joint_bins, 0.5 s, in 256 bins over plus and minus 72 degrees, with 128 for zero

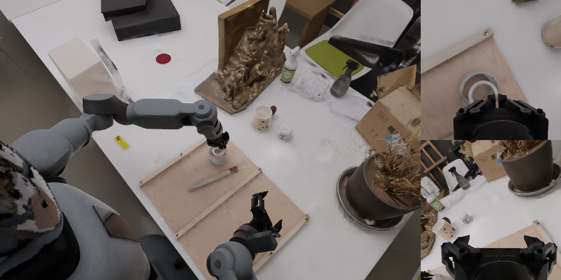R joints -4 28 -65 131 106 23 57, 488 -146 227, 83 15 -54, -14 -88 -46, 101. L joints 24 -47 24 -92 -143 -13 -75, 552 181 84, 30 -7 -95, 83 -47 30, 6. Camera 165 -216 1054, 32 41 -85, 79 -62 0

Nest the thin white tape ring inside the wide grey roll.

128 128 128 128 128 128 128 254 130 127 133 134 128 129 137 0
